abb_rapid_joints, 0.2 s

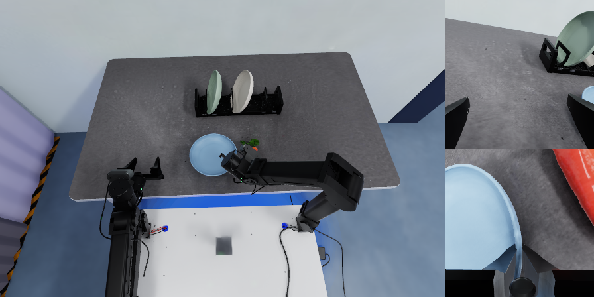R joints 60 88 43 -14 25 90, 235 -49 59, 58 19 -79, -45 -74 -51, 5. L joints 3 1 4 -15 12 -10, 230 279 139, 96 -17 -22, -12 -97 22, 91. Camera -159 1 930, 47 -1 -88, -4 -100 -1
T_ROB_R: MoveAbsJ [60.3,87.8,42.8,-14.2,24.5,89.6], vmax, fine, tool0;
T_ROB_R: g_MoveTo 5.5;
T_ROB_L: MoveAbsJ [2.9,1.4,4.4,-15.3,12.4,-9.7], vmax, fine, tool0;
T_ROB_L: g_MoveTo 91.1;

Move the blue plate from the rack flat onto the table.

T_ROB_R: MoveAbsJ [60.3,91.4,39.5,-7.6,24.5,89.5], vmax, fine, tool0;
T_ROB_R: g_MoveTo 0.0;
